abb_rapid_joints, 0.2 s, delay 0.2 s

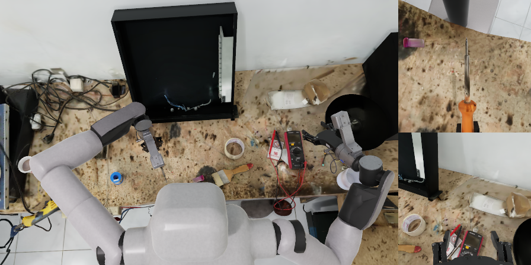R joints -24 40 57 -118 12 56 70, 363 -433 283, 75 29 -59, 35 -94 -1, 70. L joints -94 41 119 -90 -1 -25 -66, 386 170 88, -13 -5 -99, -33 94 -1, 21. Camera -15 -11 1312, 36 -1 -93, -6 -100 -2
T_ROB_R: MoveAbsJ [-24.0,40.0,57.3,-117.7,11.8,56.1,70.2], vmax, fine, tool0;
T_ROB_R: g_MoveTo 70.4;
T_ROB_L: MoveAbsJ [-94.4,40.7,118.5,-90.3,-1.4,-24.5,-65.8], vmax, fine, tool0;
T_ROB_L: g_MoveTo 20.9;

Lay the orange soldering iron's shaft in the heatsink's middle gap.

T_ROB_L: MoveAbsJ [-96.8,55.9,119.6,-99.0,-9.3,-0.4,-66.2], vmax, fine, tool0;
T_ROB_L: g_MoveTo 0.0;
